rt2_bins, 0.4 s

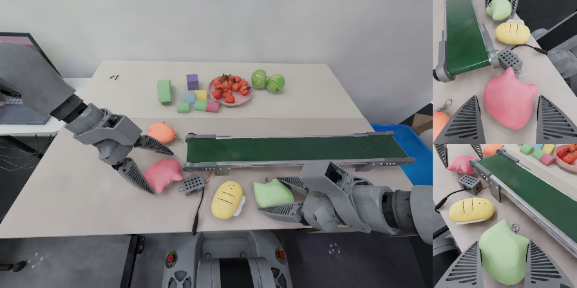R 434 -96 38, 33 41 -85, 78 -62 1, 95. L 510 222 36, -15 -51 -85, -95 30 -1, 118. Camera 309 76 488, 55 -4 -84, -2 -100 3

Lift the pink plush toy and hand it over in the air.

0 128 128 125 128 128 128 67 128 124 123 128 128 128 0
